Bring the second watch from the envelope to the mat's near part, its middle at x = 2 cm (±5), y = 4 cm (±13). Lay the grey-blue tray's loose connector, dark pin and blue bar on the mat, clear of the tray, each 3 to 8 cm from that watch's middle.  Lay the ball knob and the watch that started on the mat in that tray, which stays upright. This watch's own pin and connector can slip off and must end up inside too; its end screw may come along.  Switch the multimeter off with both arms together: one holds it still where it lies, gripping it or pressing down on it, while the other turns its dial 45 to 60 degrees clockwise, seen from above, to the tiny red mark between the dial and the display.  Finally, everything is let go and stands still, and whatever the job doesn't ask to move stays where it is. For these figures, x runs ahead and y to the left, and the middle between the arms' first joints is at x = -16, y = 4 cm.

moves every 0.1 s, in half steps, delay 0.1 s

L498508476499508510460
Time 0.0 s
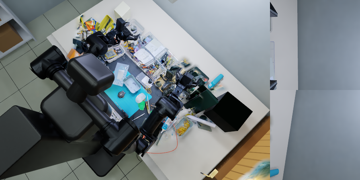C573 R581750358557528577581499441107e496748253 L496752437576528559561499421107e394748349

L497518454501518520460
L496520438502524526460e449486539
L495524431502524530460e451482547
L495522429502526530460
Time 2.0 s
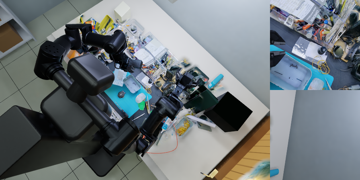C573 R581750358557528577581499441107e496748253 L489777369534594503466515407013e407719394

L500518448504524526500
L500512470503514514500e554462506
L500510474503512514500e548466501
L496512474503514518500
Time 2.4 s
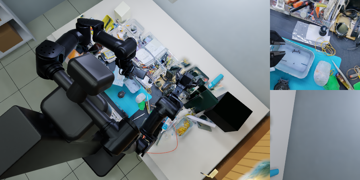C573 R581750358557528577581499441107e496748253 L488780360519598500452510413013e423711396

L500510464501516516500
L499506480501508508500
L499506484502506506500e530468500
L497508484501508508500e534460502
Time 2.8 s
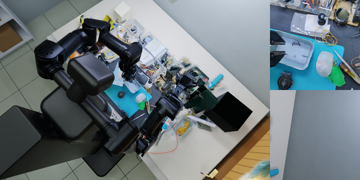C573 R581750358557528577581499441107e496748253 L488782354510600499444505417013e431708393

L499504490503508508500
L501504490501506508500
L499504488500506506500
L501504486502506506500e528464496
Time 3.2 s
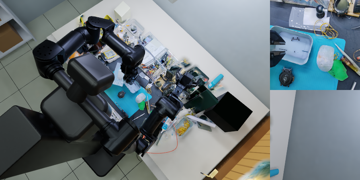C573 R581750358557528577581499441107e496748253 L487783351504600500440502420013e437703392

L499504486502506506500e534454496
L502502498504506504500
hold
hold
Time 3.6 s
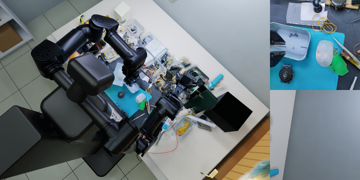C573 R581750358557528577581499441107e496748253 L487784348500600500438500422013e441698391

hold
hold
L506522494500506500500
L515544489500512500500
L513558479500516502500
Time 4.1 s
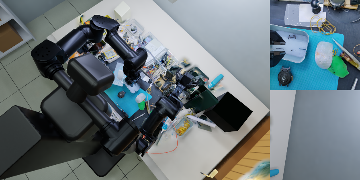C573 R581750358557528577581499441107e496748253 L489787348501600500435501424013e443698390

L511560479500518502500e534496472
L505538486500512502500e525488484
L502532502504510500500
L506538500502510498500
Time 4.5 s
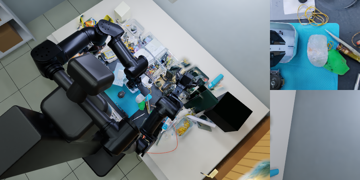C573 R581750358557528577581499441107e496748253 L492796345500600500428500431013e447699386

L498540494500510502500
L496526496500506502500
L498520498
L498522498
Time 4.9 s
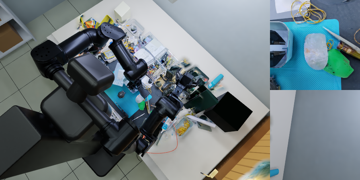C573 R581750358557528577581499441107e496748253 L492802345500600501424501435013e449700384

L496522496
L496520496e490526495
L496518496e488526497
L494518494
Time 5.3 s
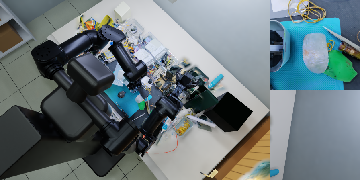C573 R581750358557528577581499441107e496748253 L493806345501600501424501436013e449702383

L496516498
L498514500
L496508496
L498504496
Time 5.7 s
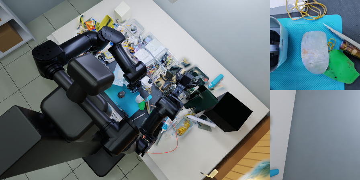C573 R581750358557528577581499441107e496748253 L492809345500600501424501435013e448705382

L498504496
L498504496
L496504496
L496504496
L498504498
L498504498
L496504496
L496504496
L498504498
L498504498
L496504496
L496504496498502500487
L498504498498502500487
L500504500500500500494
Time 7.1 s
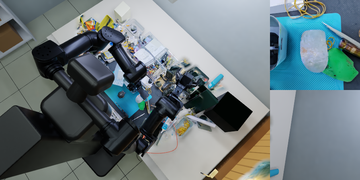C573 R581750358557528577581499441107e496748253 L492809344500600500424500435004e448705382

L500500504
L500500504
L500500504
L500484504
L500470504
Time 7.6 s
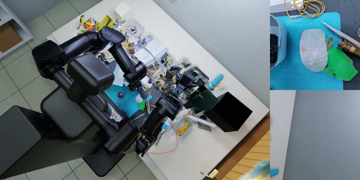C573 R581750358557528577581499441107e496748253 L492808344499600500424500435002e448704382

L504456500
L504450500
L506450500
L506450500
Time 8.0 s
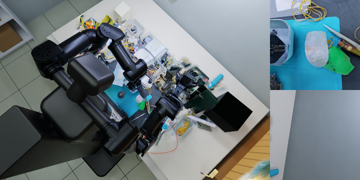C573 R581750358557528577581499441107e496748253 L491800345499600500424499435002e448701384

L504468500
L506486502
L502498502
L500498500
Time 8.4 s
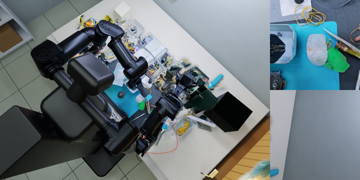C573 R581750358557528577581499441107e496748253 L492795345500600500424500435002e448699385

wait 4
L493500481
L489500463
L482502441498498500499
L481504432
L478512434e514518473
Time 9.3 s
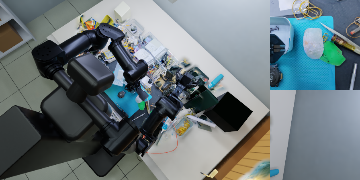C573 R581750358557528577581499441107e496748253 L489795338501600501425501434002e448703383

L480518440498498502499e518508473
L490530469
L495538484500498500499
L491538489
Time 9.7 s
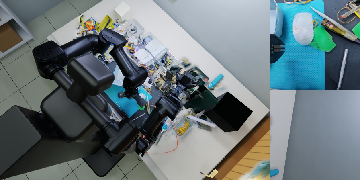C573 R581750358557528577581499441107e496748253 L487799329501600500426501433002e450706378

L493524491
L494518494
L498520494
L496520496
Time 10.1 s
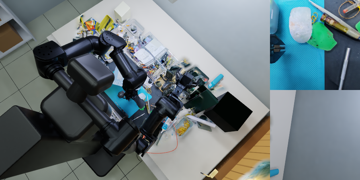C573 R581750358557528577581499441107e496748253 L486804328501600500426501433002e450709377

L496518496
L498518496
L498518494500498502499
L496516496
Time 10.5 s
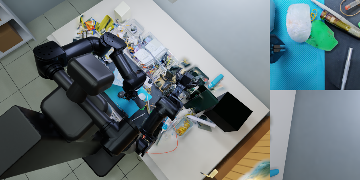C573 R581750358557528577581499441107e496748253 L486807328500600500426501433002e450710376

L496510496
L498506496
L498504496
L498502496
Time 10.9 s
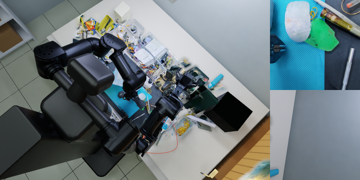C573 R581750358557528577581499441107e496748253 L486809328500600500427500432002e449711375

L498502496
L498502496
hold
hold
hold
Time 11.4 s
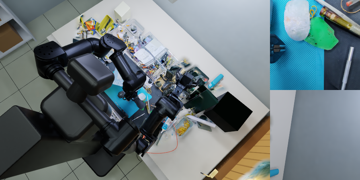C573 R581750358557528577581499441107e496748253 L486809327500600500427500432002e449711375

hold
L500500500500500500514
L500498500500500500509
L500494500500500500506
L500492500
L502468502
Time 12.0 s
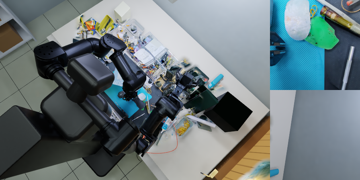C573 R581750358557528577581499441107e496748253 L486809327499600500427500432010e449711375

L502446506498500502500
L504438524494498502500
L503442542494498502500
L498464560496498504500
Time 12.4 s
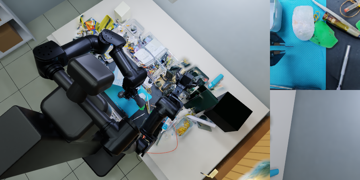C573 R581750358557528577581499441107e496748253 L485799329497600497427496432010e449707380

L496482564498498504500e485450543
L493494568498498504500e483452539
L493496570498498504500
L492498564
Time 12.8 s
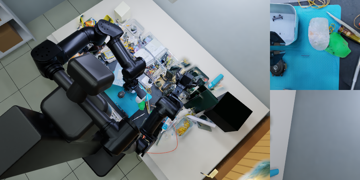C573 R581750358557528577581499441107e496748253 L483796341494600493428491431010e445699387

L492498552500498502500
L493498540498500504500
L496496524
L496496522
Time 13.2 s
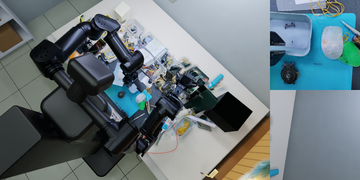C573 R581750358557528577581499441107e496748253 L482796350492599492428488431010e442694392

L497498520
L498498522500498502500
L497498518
L501498520
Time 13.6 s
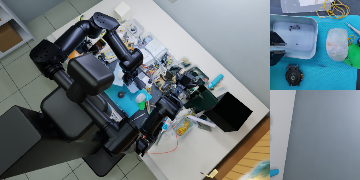C573 R581750358557528577581499441107e496748253 L481796353491599491429487431010e441693393

L499498520498500500500
L499498518
L497498514
L500498506
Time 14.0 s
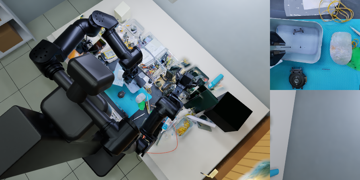C573 R581750358557528577581499441107e496748253 L481796356490599490429486431010e440692395

L500498504e494508502
L500498504e494508502
hold
hold
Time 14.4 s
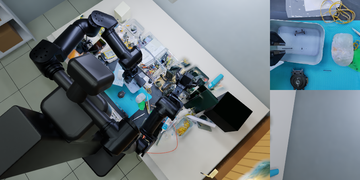C573 R581750358557528577581499441107e496748253 L481796356491599491429487431010e439692395

hold
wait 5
L498514498
L496528498
L492538495500502502500
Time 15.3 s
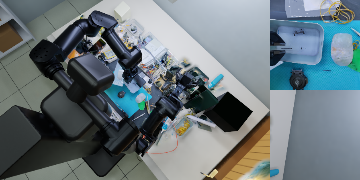C573 R581750358557528577581499441107e496748253 L481797357491599491429487431010e439693395

L492536493
L494530494
L496518498
L496516498e494522496
